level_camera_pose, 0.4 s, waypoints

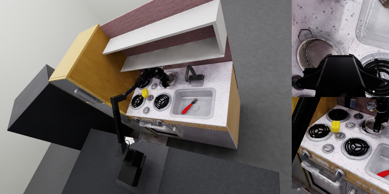R -266 668 601, 3 98 17, -12 18 -98, 33. Camera 731, -44 69 57, 84 54 0
R433667400503598517488518402033

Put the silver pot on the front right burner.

R431668403503599515487516402031
